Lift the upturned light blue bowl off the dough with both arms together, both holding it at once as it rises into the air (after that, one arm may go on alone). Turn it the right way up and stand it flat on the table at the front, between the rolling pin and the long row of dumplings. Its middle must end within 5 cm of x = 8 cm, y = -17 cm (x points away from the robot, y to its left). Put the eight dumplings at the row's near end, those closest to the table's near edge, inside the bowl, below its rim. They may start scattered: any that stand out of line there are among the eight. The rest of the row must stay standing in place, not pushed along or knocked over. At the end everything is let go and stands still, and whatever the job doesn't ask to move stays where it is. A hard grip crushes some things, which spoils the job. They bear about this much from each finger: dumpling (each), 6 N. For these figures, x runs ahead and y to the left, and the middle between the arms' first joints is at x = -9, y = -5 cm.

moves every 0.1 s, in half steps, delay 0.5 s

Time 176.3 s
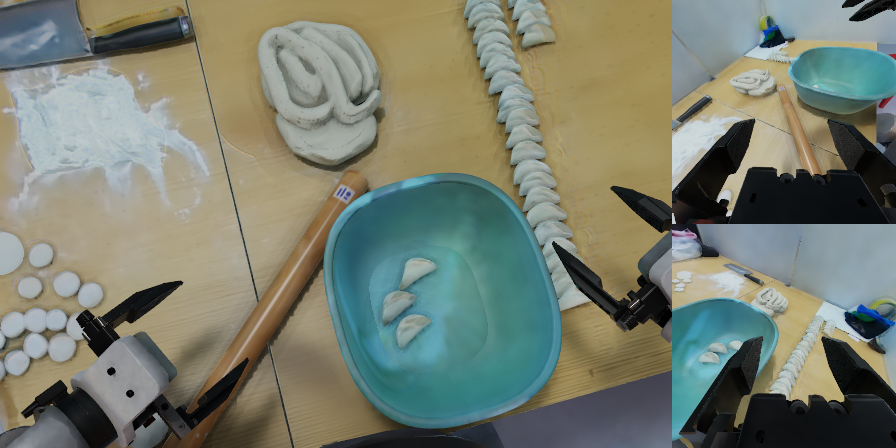C575 R551641293440533573570478568063e581586256 L476648270564546562566509425082e430595212

R520504503498498491500
R520502503498500491500e502494492
R516502500499500494500e505494489
R517510496497504493500
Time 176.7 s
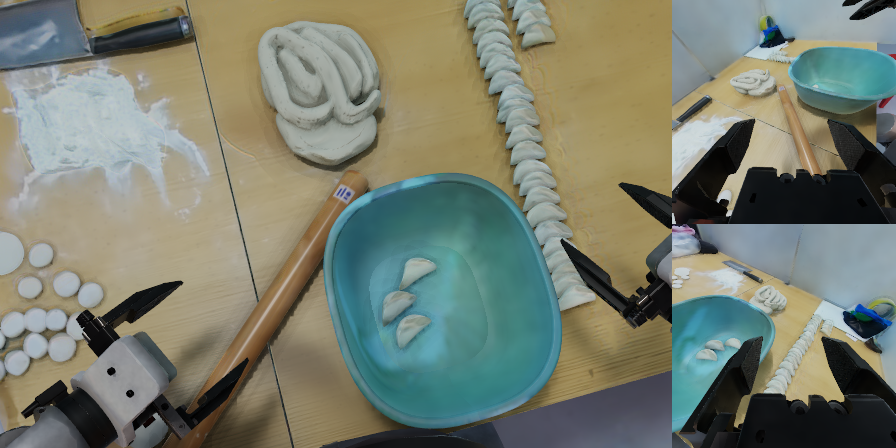C575 R553641294440534573570477568063e581585257 L476648270564546562566509425082e430595212

R519520488491504494500
R512510494495500495500
R509508496
R511506496
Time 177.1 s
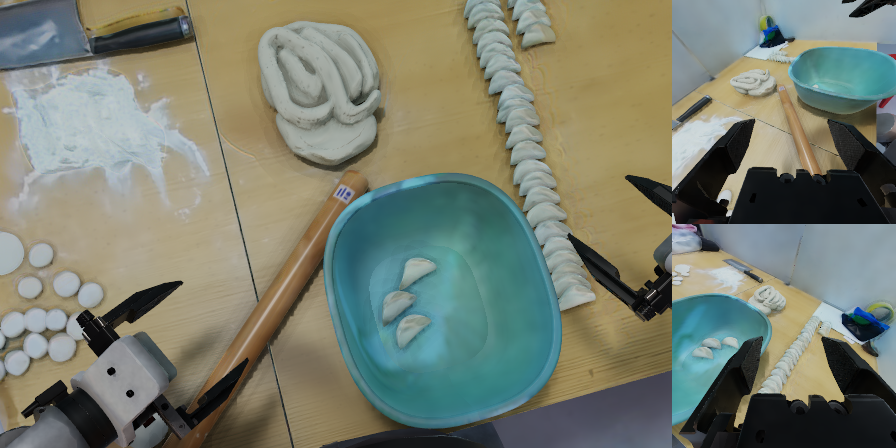C575 R554639296439533572568474569063e580585257 L476648270564546562566509425082e430595212

R509504498
R506502499
R502502499
hold
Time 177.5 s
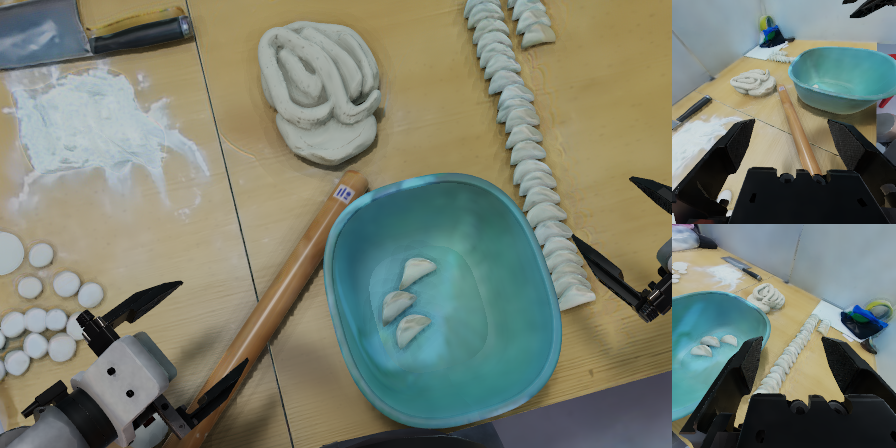C575 R555641295440535572568475569063e581585256 L476648270564546562566509425082e430595212

hold
hold
hold
R504508499498504500500e503504497
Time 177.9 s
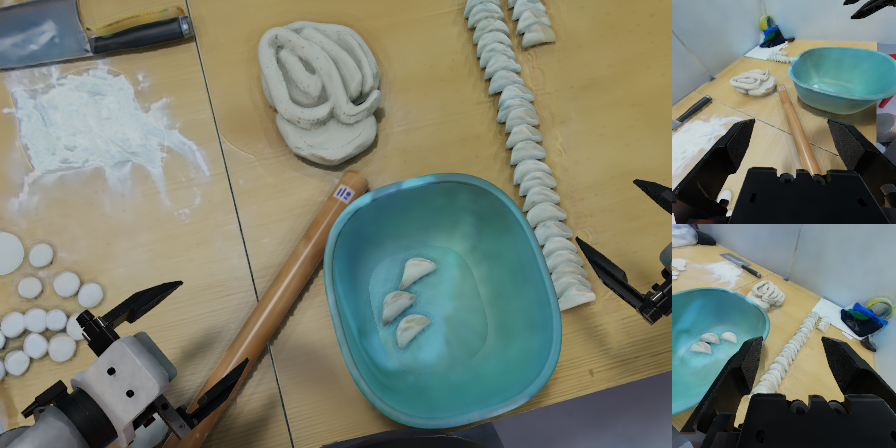C575 R556641295441537572568475569063e581585256 L476648270564546562566509425082e430595212

R515528497494516501500e513514489
R527556490487530503500e524532477
R536586478478542505500e533548465
R535608465470546505500e535560457
R525620453464548506500e530566450
R510616447462544505500e522566448
R493600449465538508500e515560452
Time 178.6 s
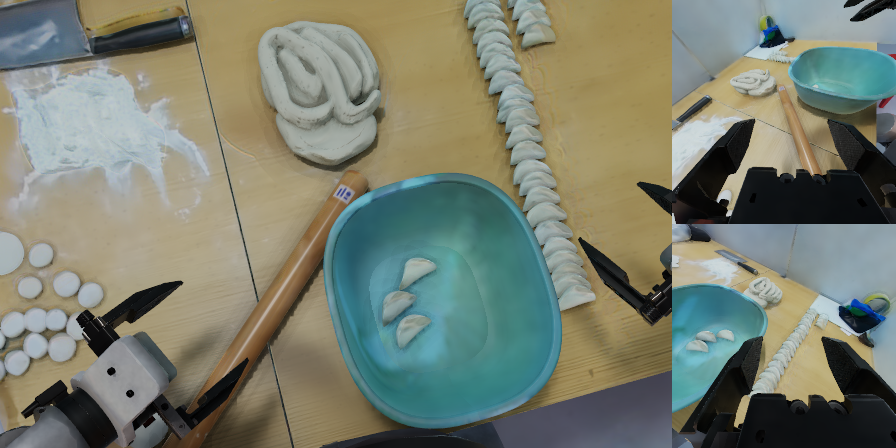C575 R558644294445538575572476565063e583587254 L476648270564546562566509425082e430595212

R486578456472528508500e507550463
R485552466480516506500e503534476
R490524483489506502500e501514488
R494508492
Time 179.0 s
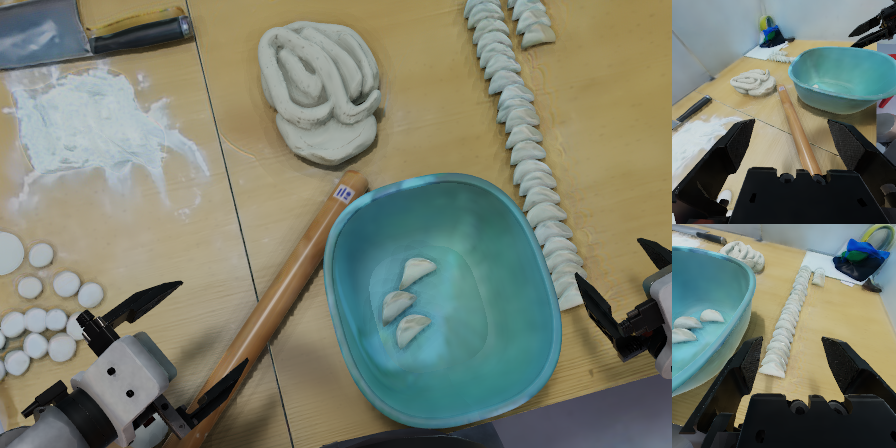C575 R564665286467552579590491543063e588598246 L476648270564546562566509425082e430595212

R494500499
R494498501
R494498501
R494498501
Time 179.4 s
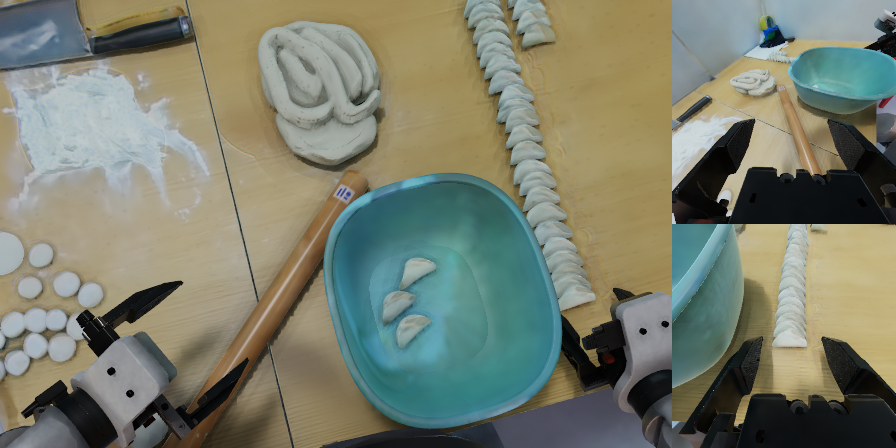C575 R562675280475561575595498532063e590605240 L476648270564546562566509425082e430595212

R496498499
hold
hold
hold
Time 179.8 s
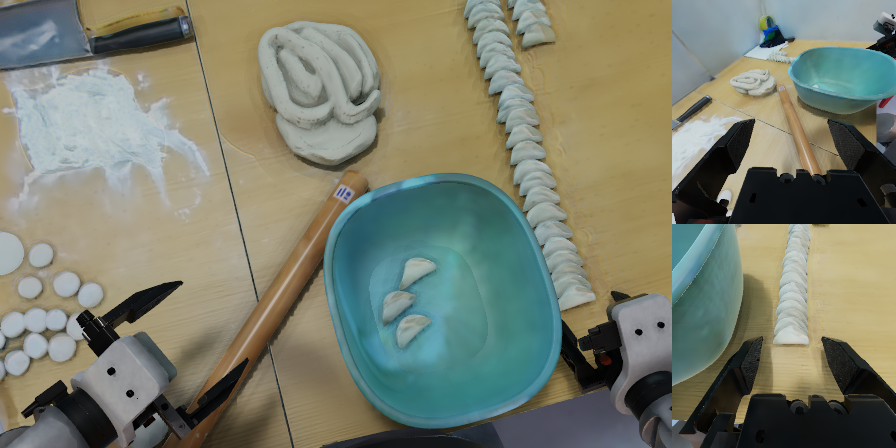C575 R562676280476562575595498532063e590605240 L476648270564546562566509425082e430595212

hold
R499510506500498502500
R500522510500496502500
R501532515500494500500
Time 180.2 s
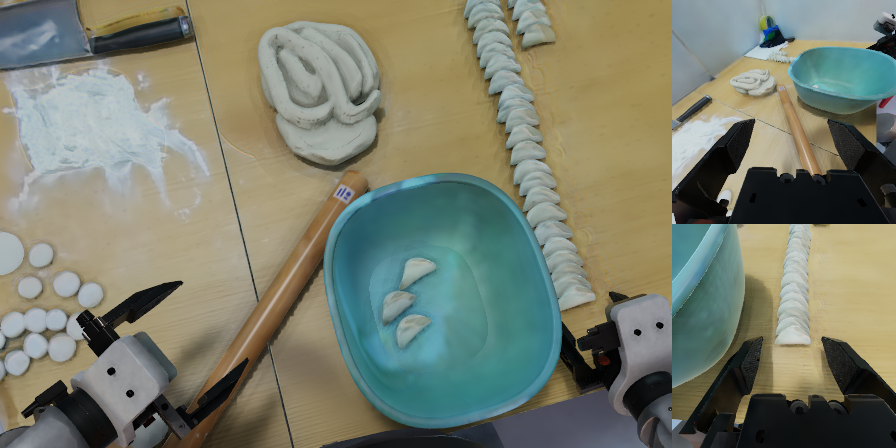C575 R561676279476561575595499532063e590606239 L476648270564546562566509425082e430595212

R504530511499492498500
R503526507499494498500
R503520503
R502514500498500500481
R502506499499498498481
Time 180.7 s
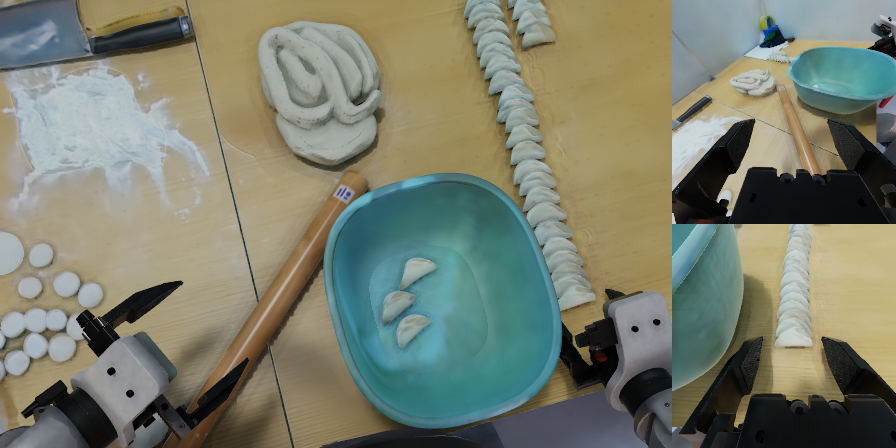C575 R561678281474560575595500532063e590608239 L476648270564546562566509425082e430595212

R502502500499498498488
hold
hold
hold
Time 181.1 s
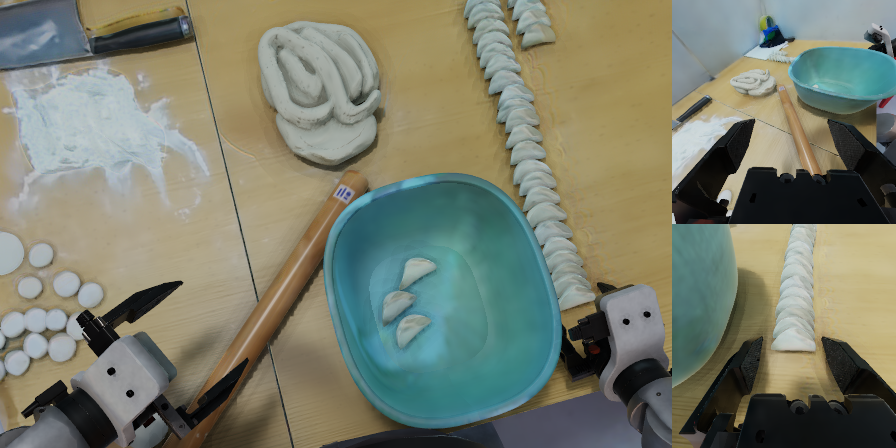C575 R561681282473561575594500534056e589611239 L476648270564546562566509425082e430595212

R503494495
R504484491
R501458496
R497434505
R491412539510502511500
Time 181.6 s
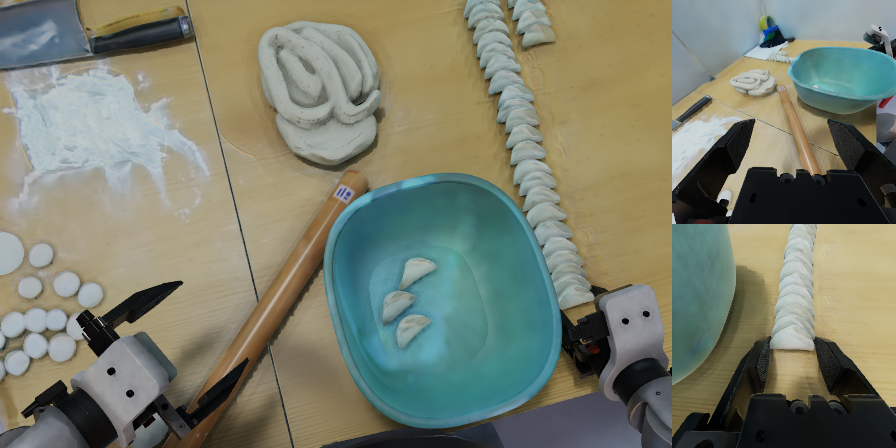C575 R561681282473561574594500534045e589611239 L476648270564546562566509425082e430595212

R486400569516502518500
R491430557515502516500
R495464530508502508500
R498490508503504505500
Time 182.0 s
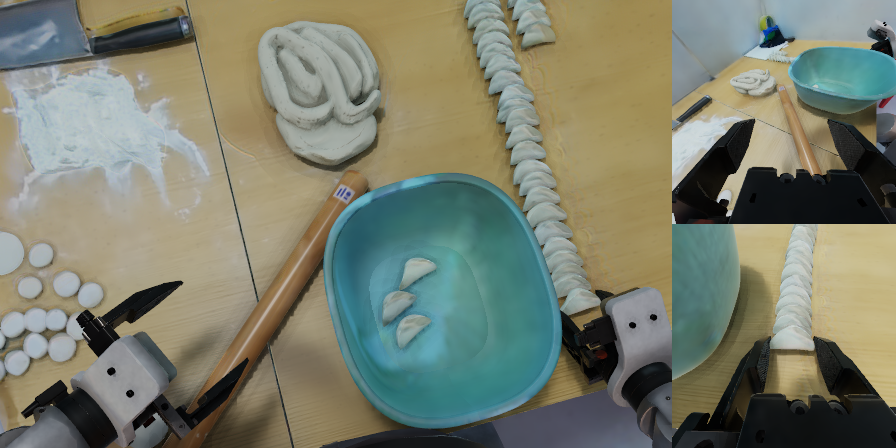C575 R562676281472563572593498537045e589605241 L476648270564546562566509425082e430595212

R497494505
R499496506
R499496504
hold
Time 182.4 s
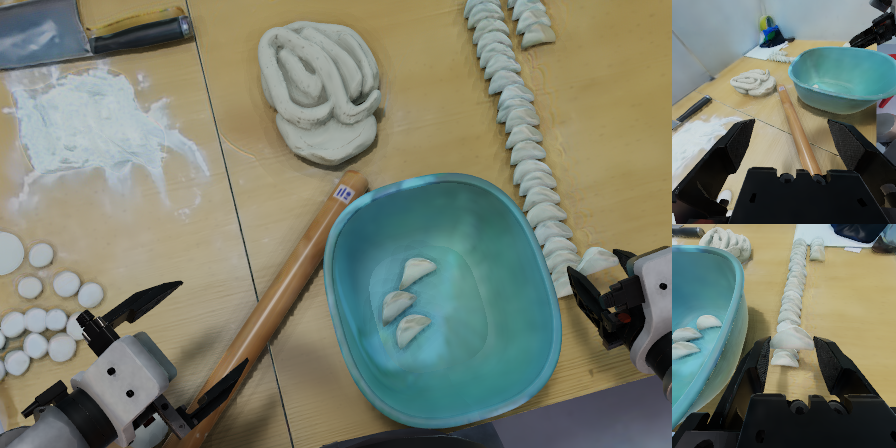C575 R561664289470557577593502536045e588596247 L476648270564546562566509425082e430595212

hold
hold
hold
R495478513504496501500
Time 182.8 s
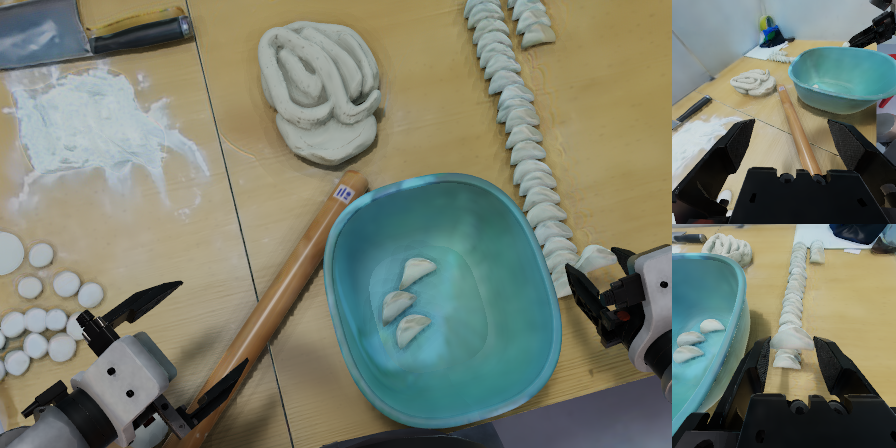C575 R561664289469556577594503535045e588596247 L476648270564546562566509425082e430595212

R490458524508494500500
R453440526510490500500
R415434519507488504500
R417454505503488505500
R437480496499490504500
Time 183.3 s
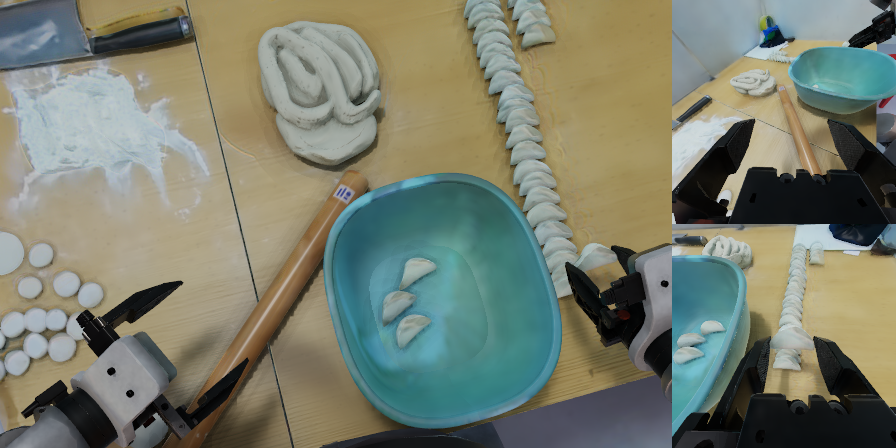C575 R561663290469556577593502535045e587594249 L476648270564546562566509425082e430595212

R459498490498494501500
R461500491498494501500
R459500490498494501500
R459500490498494501500
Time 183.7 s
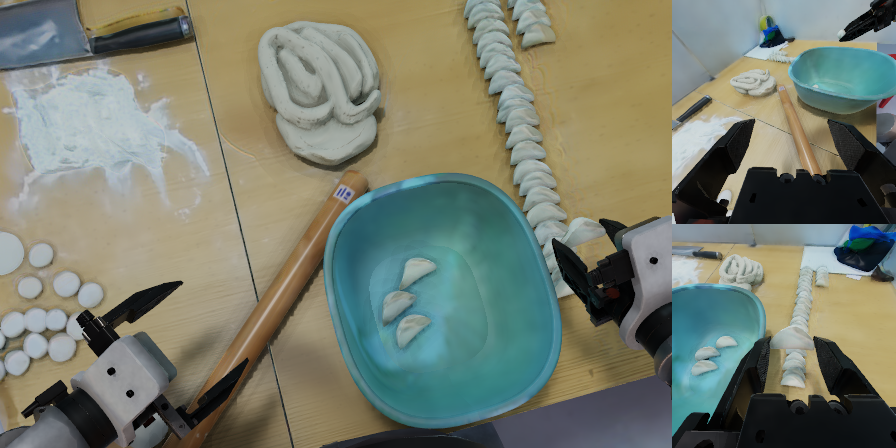C575 R551653294464552577591500542045e584589253 L476648270564546562566509425082e430595212

R459498490496492501500
R461498493496492499500
R470498495
R475508494496494499500
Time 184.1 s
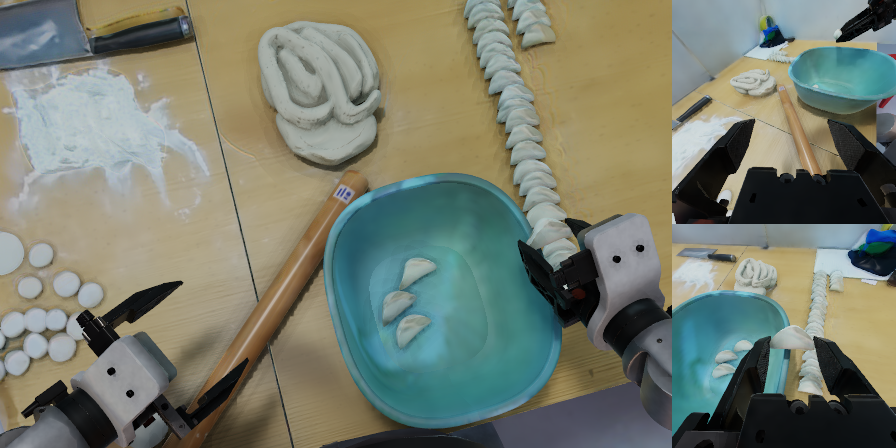C575 R546653292462554576590502544045e584588254 L476648270564546562566509425082e430595212

R473514492494492501500
R469518491492492500500
R468518488490492498500
R468520488490490498500
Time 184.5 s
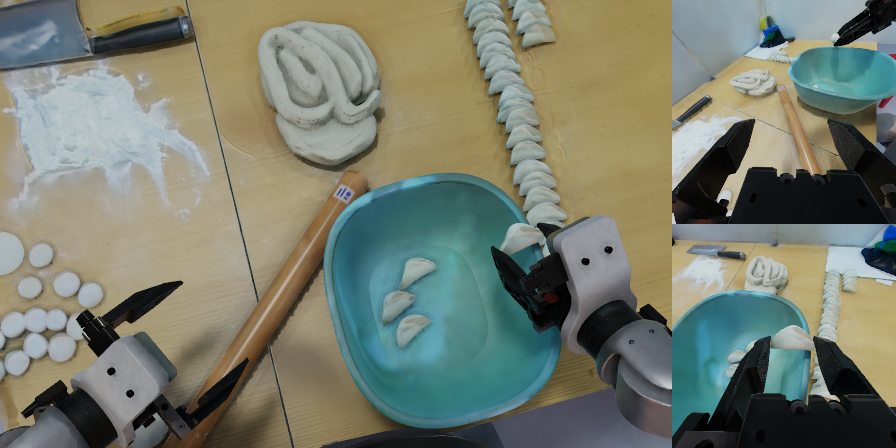C575 R539653291460555573588503547045e585591252 L476648270564546562566509425082e430595212

R470520487490490498500
R470522487490490498500
R476518488493492496500
R478522489491492496500
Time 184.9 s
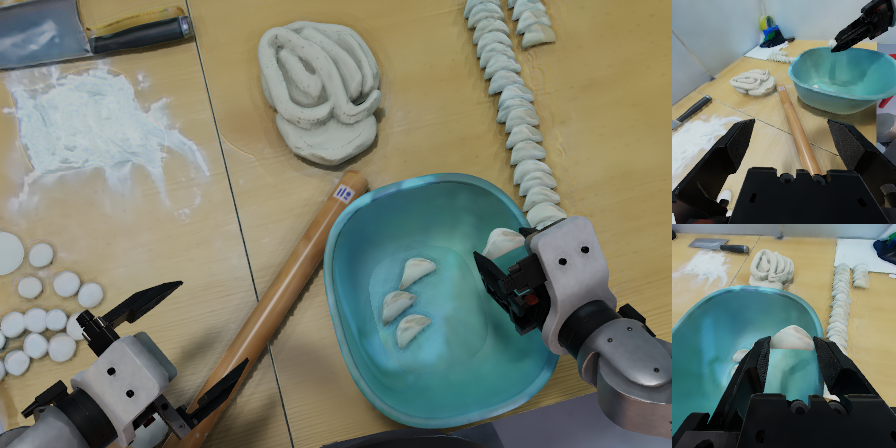C575 R535656290458558569587505549045e587596250 L476648270564546562566509425082e430595212

R482526488491492496500
R480530489490494498500
R488526491492496498500
R487526493493496496500
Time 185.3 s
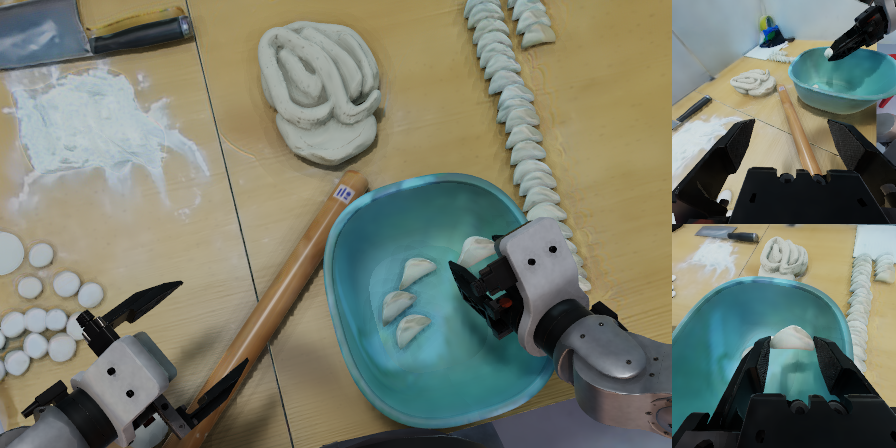C575 R531659289455561565585506553045e588602249 L476648270564546562566509425082e430595212

R489528493493496496500
R485530494491494496500
R489532493491494496500
R487532493491496496500
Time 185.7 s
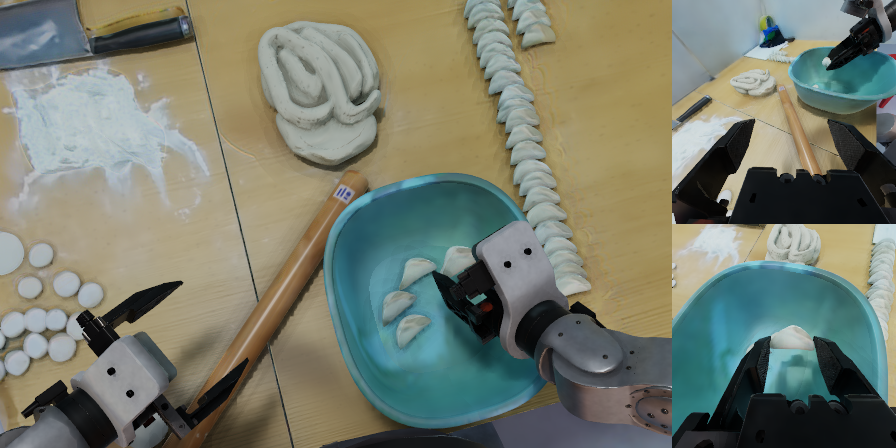C575 R527664287454565560583508556045e588609249 L476648270564546562566509425082e430595212

R487534493490496498500
R487532495493496496500
R489528495493496496500
R489516495496496499519
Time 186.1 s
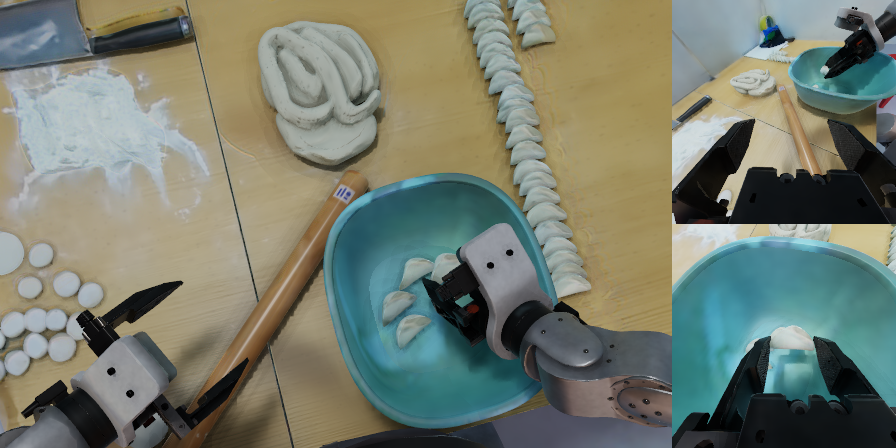C575 R526669287454569556582508557045e586614250 L476648270564546562566509425082e430595212

R494506499498498500519
R494498501500498500512
R492496500
R492496500
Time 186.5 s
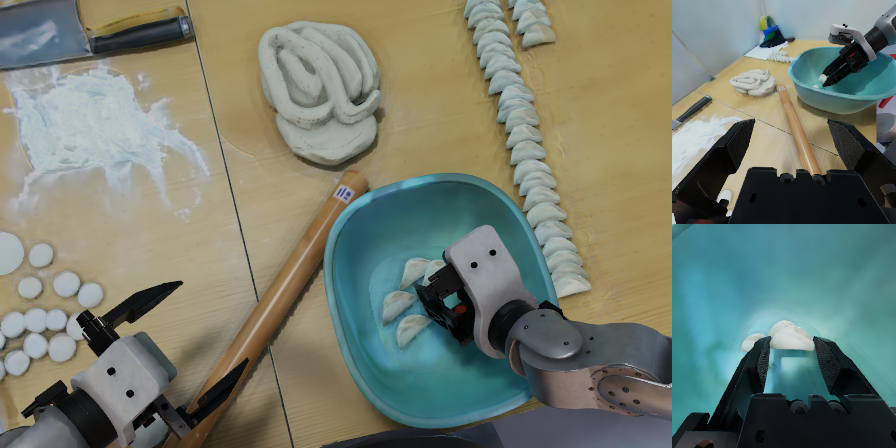C575 R524674286455573552582509557045e585618251 L476648270564546562566509425082e430595212

R492494500
R494496501
R489470504516498510500
R484446507531498516500
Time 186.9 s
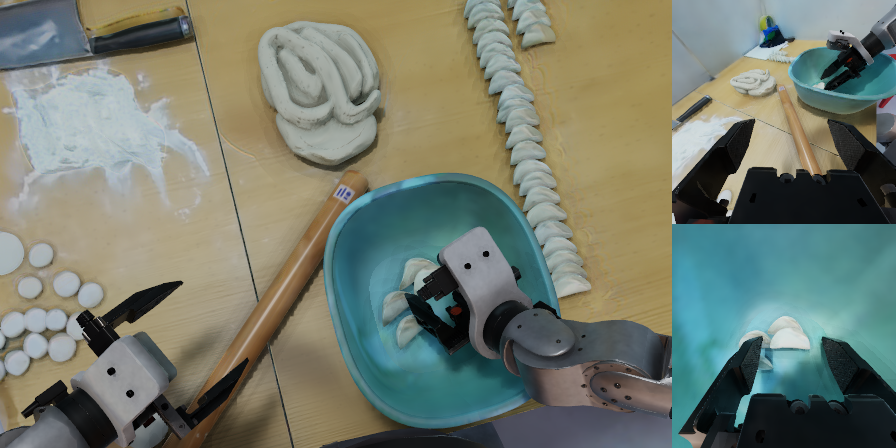C575 R524676285456574550581509558063e584620251 L476648270564546562566509425082e430595212

R494424515545496519500
R507414524550494516500
R526414529553494512500
R534412529553492512500
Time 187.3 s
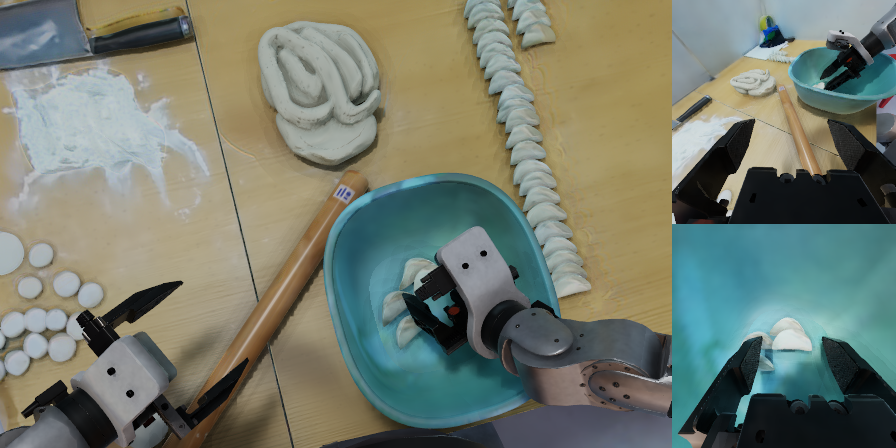C575 R523675285455573551581510558064e585619250 L476648270564546562566509425082e430595212

R548414532551490510500
R560414534552490508500
R563414537548488505500
R565414538545488502500
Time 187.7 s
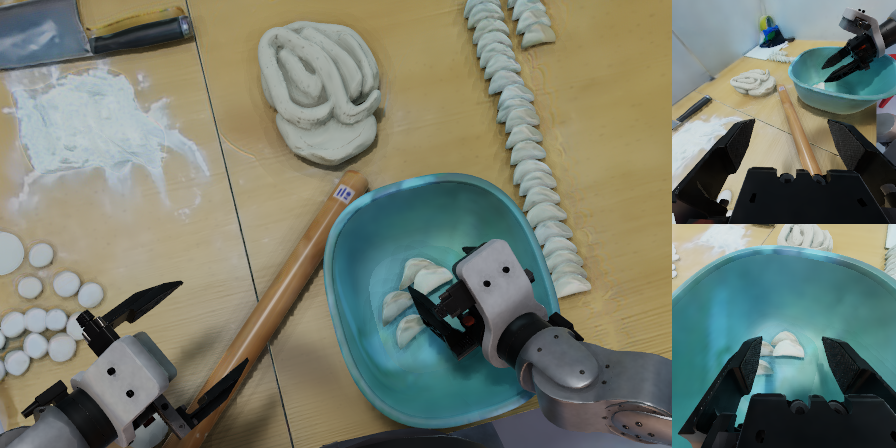C575 R525664287449556566580501561064e587612247 L476648270564546562566509425082e430595212

R567414540540486495500
R569416541537486492500
R574416546532486487500
R579418547526488484500
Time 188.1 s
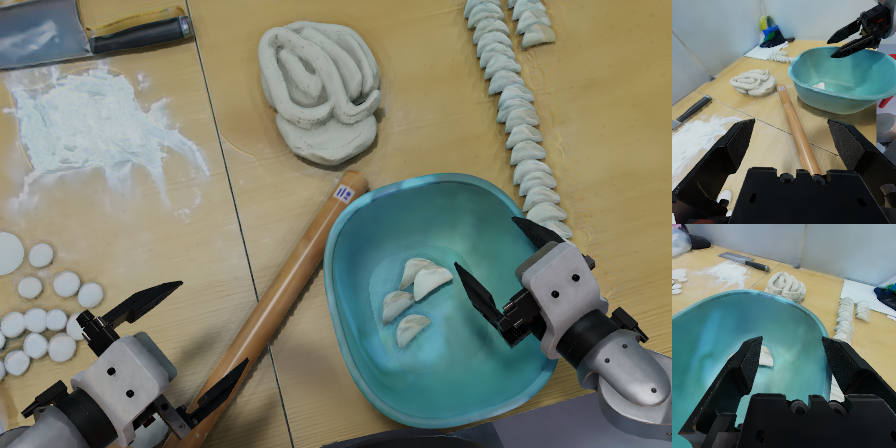C575 R536652292445536575577487563064e588599247 L476648270564546562566509425082e430595212

R560446534515494487500
R535472518508500494500
R515492506e504498493
R510500502e504498491
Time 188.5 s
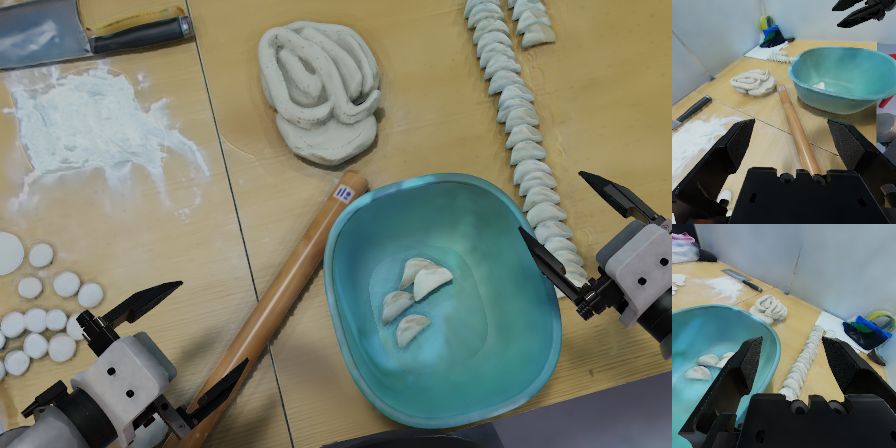C575 R546640298439525575570471566064e584589254 L476648270564546562566509425082e430595212

R510506500
R513514497497504495500
R508504500
hold
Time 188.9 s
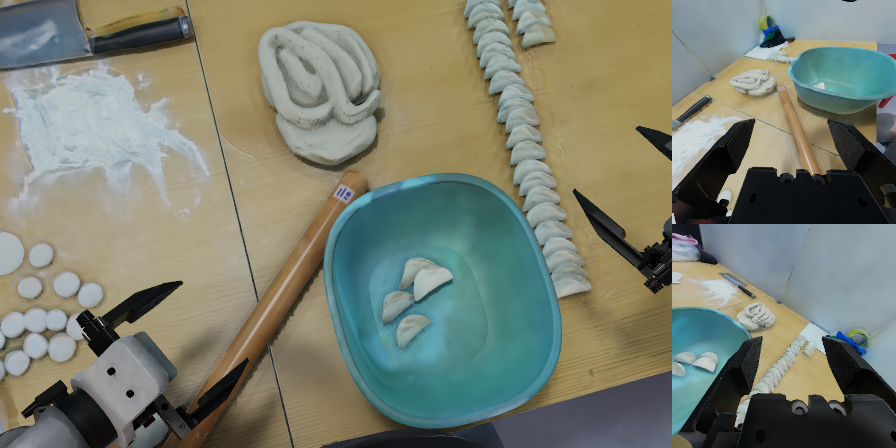C575 R553631303436521574565462566064e579584258 L476648270564546562566509425082e430595212

hold
hold
hold
hold
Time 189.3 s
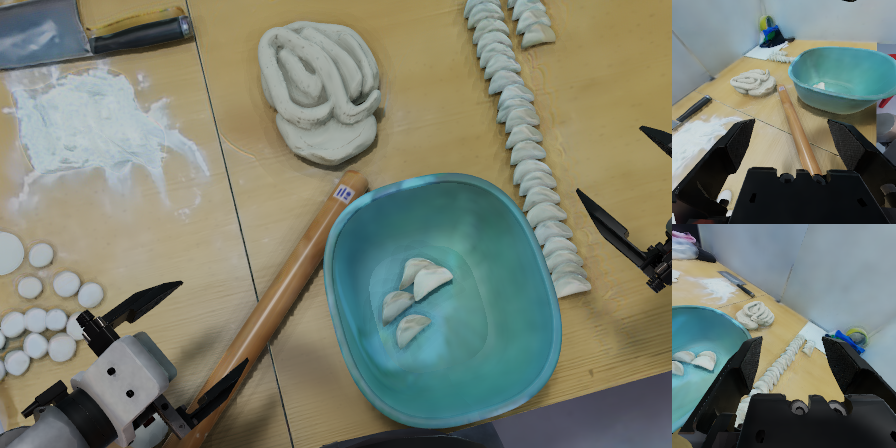C575 R554632303438522575566462565064e580584258 L476648270564546562566509425082e430595212

R504506501498502500500e502502499
R517524498494510499500e510508492
R534548496486522499500e519520482
R546576488478534499500e527530471
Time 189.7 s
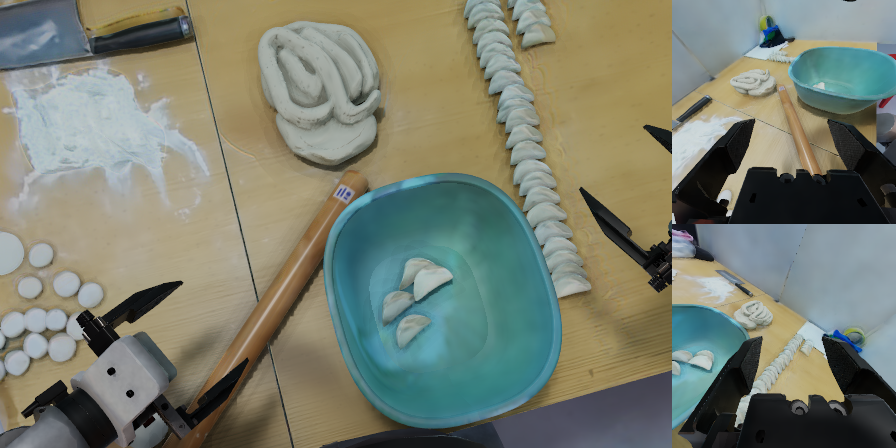C575 R555631303438521576566461565064e580584257 L476648270564546562566509425082e430595212

R551600477469540501500e530540466
R546624459458542503500e532550460
R535636445452540505500e528554459
R515630438451536509500e522554458
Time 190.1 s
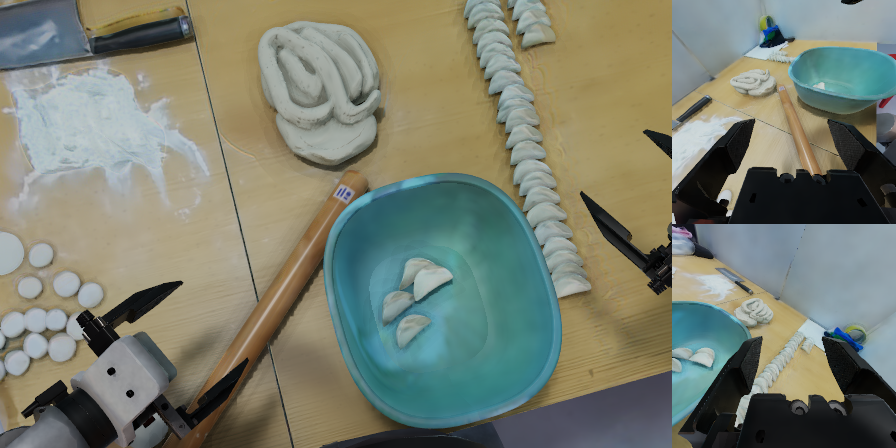C575 R557635302442524577568463563064e582587255 L476648270564546562566509425082e430595212

R492616437454528512500e515552462
R478600435456522514500e509546469
R472580442462514512500e505536477
R477552456473508508500e502522484
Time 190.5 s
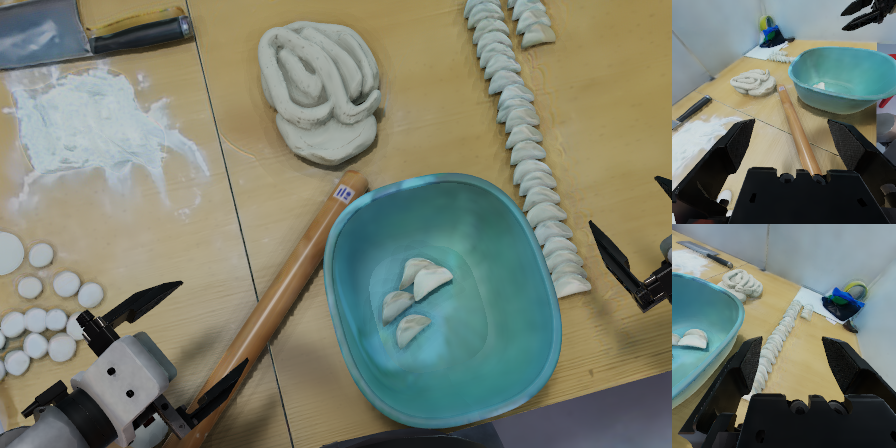C575 R565655296461541583583477551064e587594249 L476648270564546562566509425082e430595212

R487524476486502505500e502510492
R494508490493500503500
R495500497
R497500497
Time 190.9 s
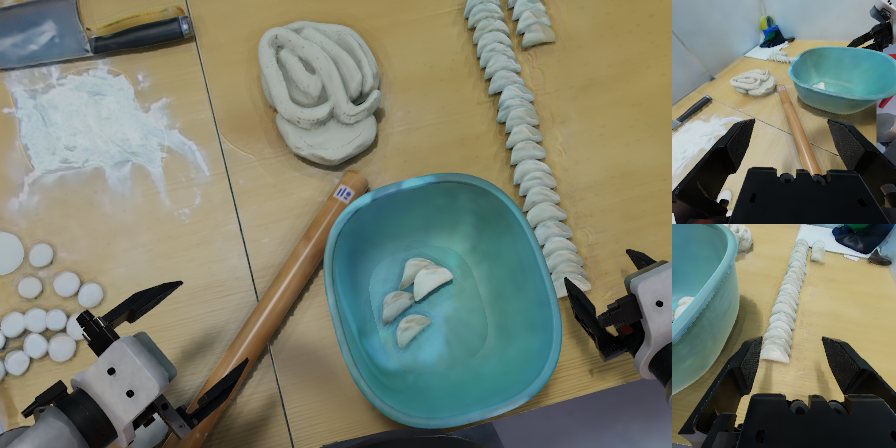C575 R563673286470558576592495540064e589602243 L476648270564546562566509425082e430595212

R496498499
R496498499
R496498499
hold
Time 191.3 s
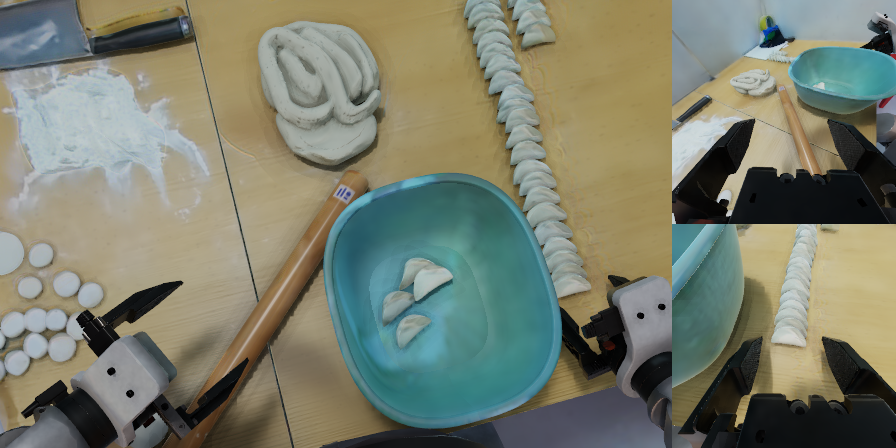C575 R562676283470561573592498539064e589605242 L476648270564546562566509425082e430595212

hold
hold
hold
hold
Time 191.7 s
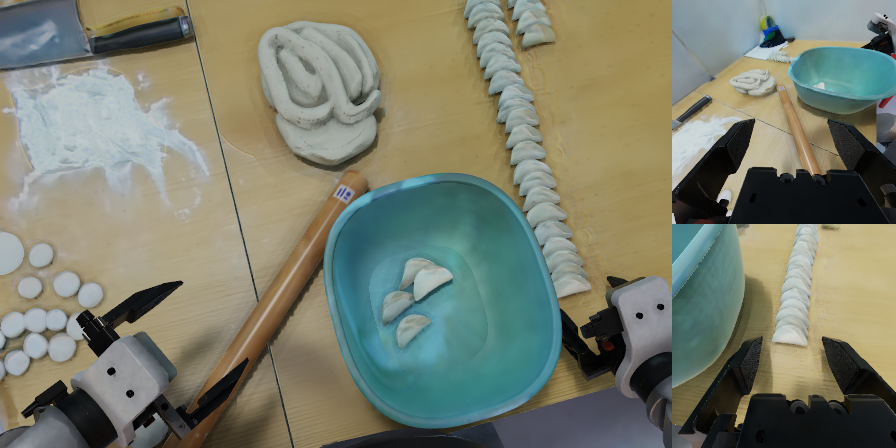C575 R561676283470562573592499539064e589605242 L476648270564546562566509425082e430595212

R499510506500508500500
R497520512500516500500
R495530513500522500500
R495528511500520500500
R498524508500512498500
R501518506499506498500
R501512502499502498475
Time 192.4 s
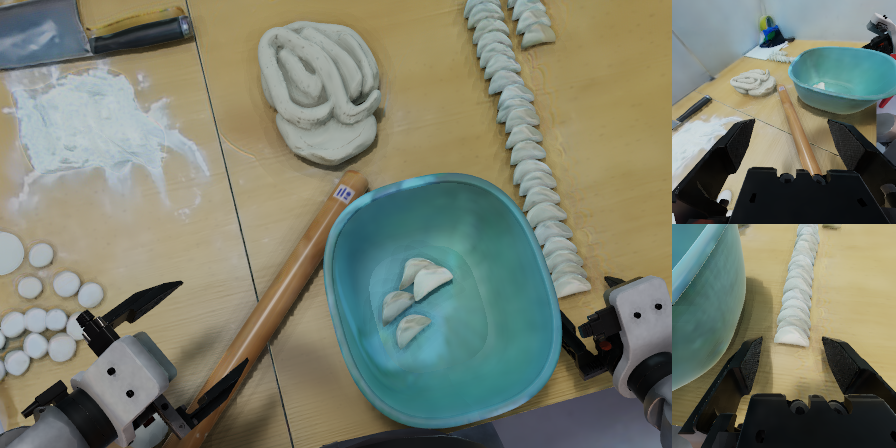C575 R561676283471562573593500538064e589606241 L476648270564546562566509425082e430595212

R500506500500500500475
R500504498500502500486
hold
hold
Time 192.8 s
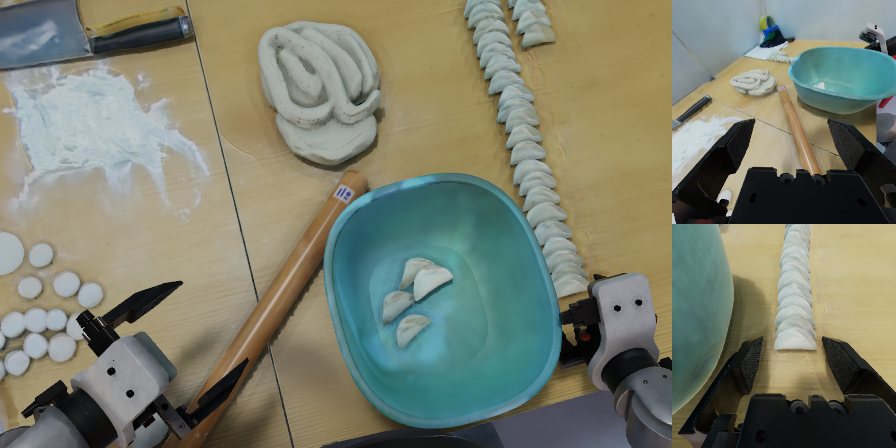C575 R560681285478561576596500528064e589611240 L476648270564546562566509425082e430595212

hold
R501494494
R502484490
R499456498
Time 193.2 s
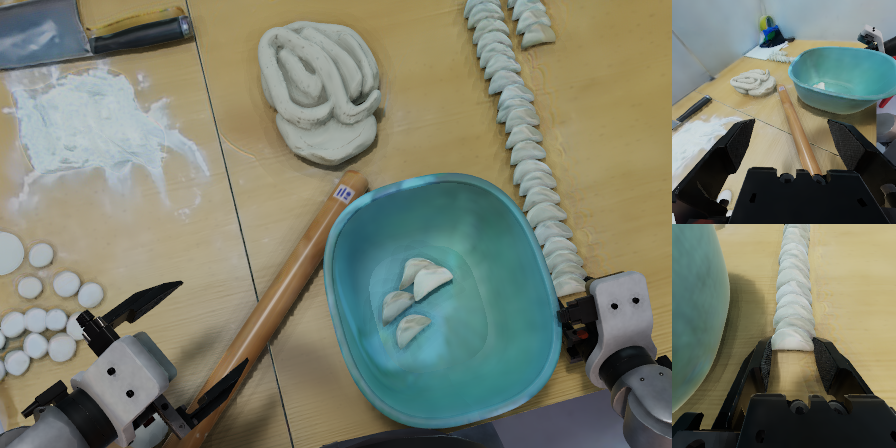C575 R560681286479561576596499528041e589612240 L476648270564546562566509425082e430595212

R494434507
R496410542510498509500
R498400569517498516500
R499428559515500516500
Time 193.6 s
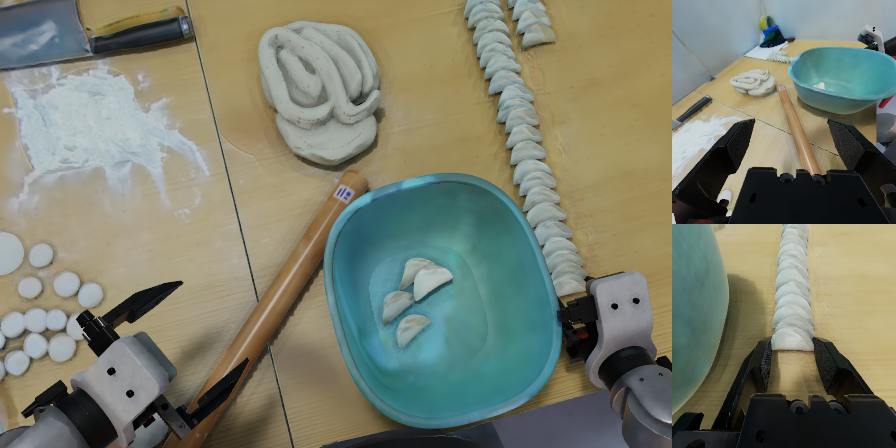C575 R560681285479562576596499527041e589611240 L476648270564546562566509425082e430595212

R497462532508502510500
R496490509503502507500
R499494504
R499494504
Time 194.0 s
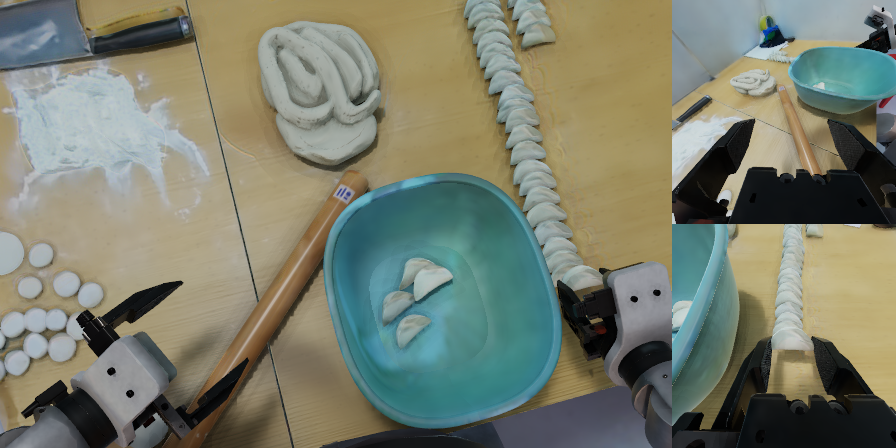C575 R561668289477560577596498529041e589601245 L476648270564546562566509425082e430595212

R499494504
R499496504
hold
hold
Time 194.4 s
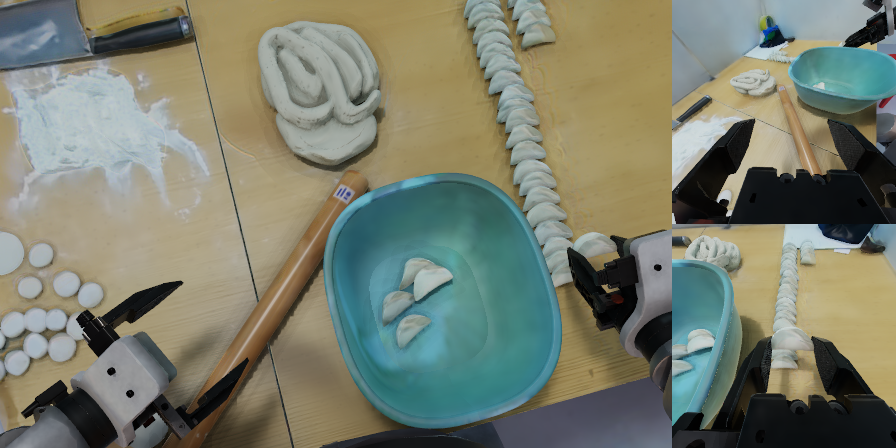C575 R561664293476557579596502528041e588596248 L476648270564546562566509425082e430595212

hold
R490478508504494499500
R482456516506488499500
R448440512506480499500
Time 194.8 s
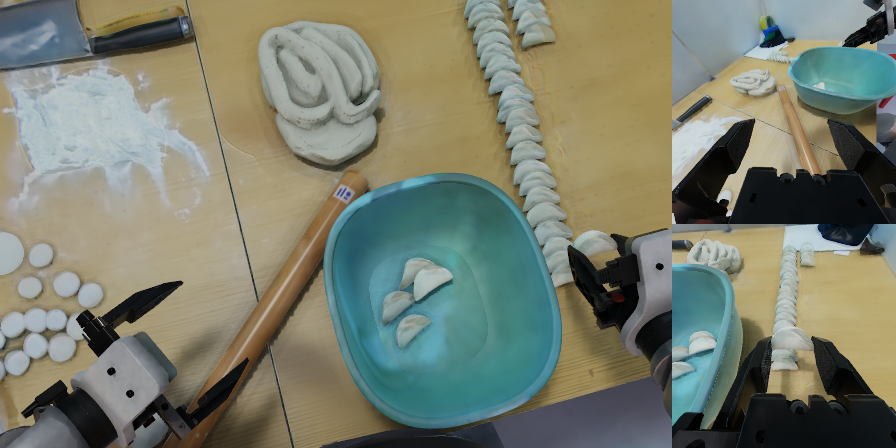C575 R561664293476556579596502528041e588596248 L476648270564546562566509425082e430595212

R419438506504476501500
R423460494500480502500
R443482489498484501500
R462500487496490499500
R464502487497490497500
R464502487497490497500
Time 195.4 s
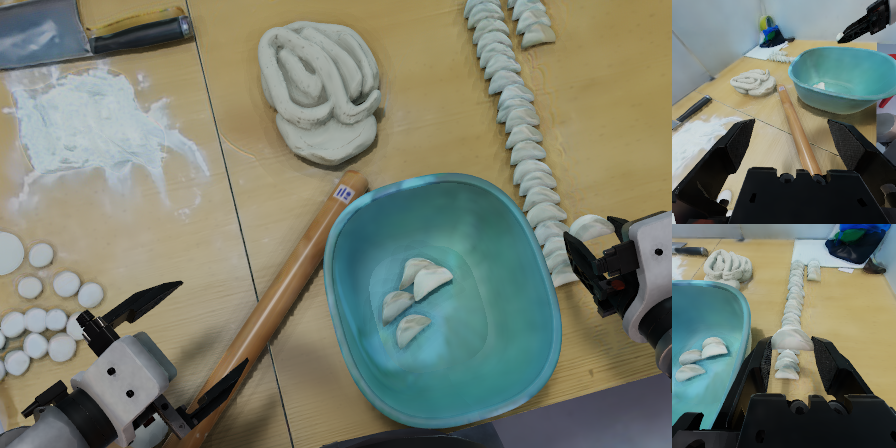C575 R556657295469555578593500537041e585590252 L476648270564546562566509425082e430595212

R464502487496490499500
R464502487496490499500
R462502487498490500500
R473500492498494500500
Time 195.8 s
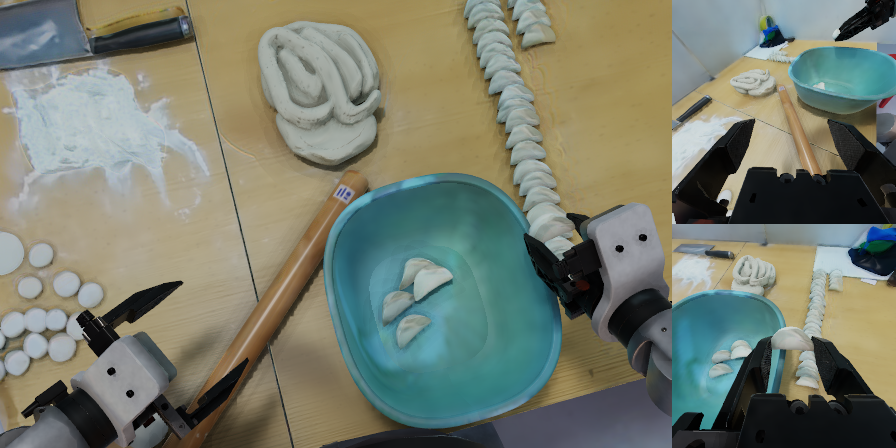C575 R546653294462556574589500546041e582587255 L476648270564546562566509425082e430595212

R476504490497492497500
R476510486495490497500
R473514483493490496500
R471516483493490496500
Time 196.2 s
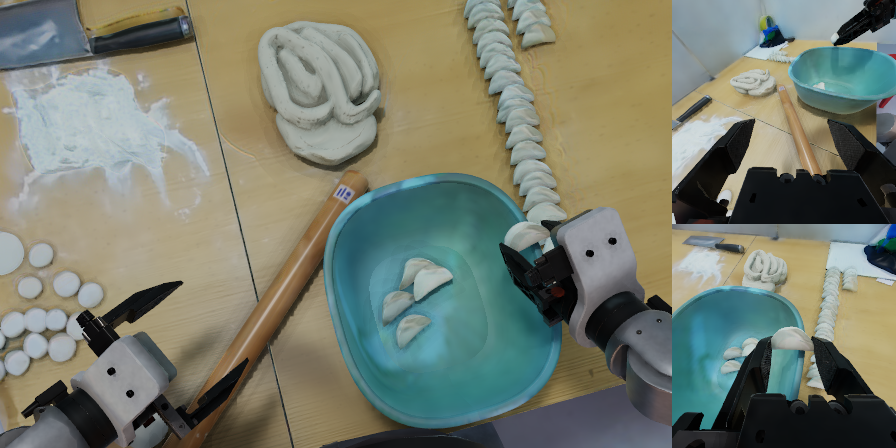C575 R541654292459558571587501549041e583587254 L476648270564546562566509425082e430595212

R478510487495492497500
R483514486493490496500
R483518484491490496500
R479522483489488495500
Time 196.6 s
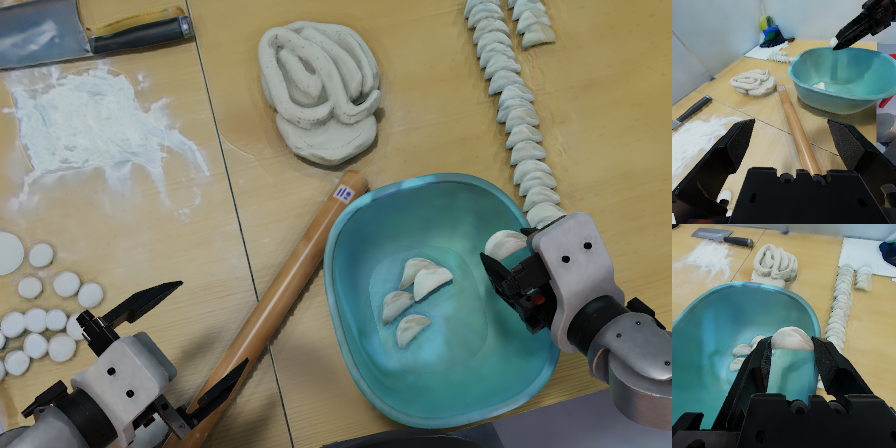C575 R536655289456561566584502554041e585590253 L476648270564546562566509425082e430595212

R478524479487488495500
R480524479487488495500
R481526477487488495500
R483528476485488492500
